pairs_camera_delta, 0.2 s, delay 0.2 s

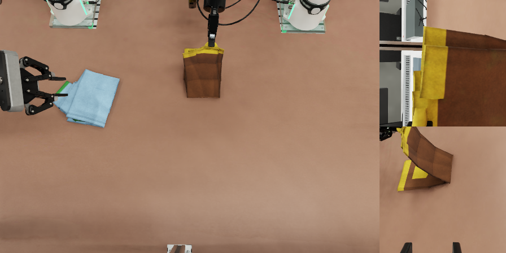R -335 -103 722, 59 -9 80, 9 99 5, 39. L 75 -285 952, -8 100 6, 2 -6 100, 12. Camera 1040, 0 -32 -95

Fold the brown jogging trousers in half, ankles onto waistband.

R: position x=+0 y=+0 z=+0 rotation rx=-0.1 ry=+0.1 rz=-0.1 grip=-1 | L: position x=+17 y=-30 z=+62 rotation rx=+0.3 ry=-2.2 rz=-3.0 grip=-12
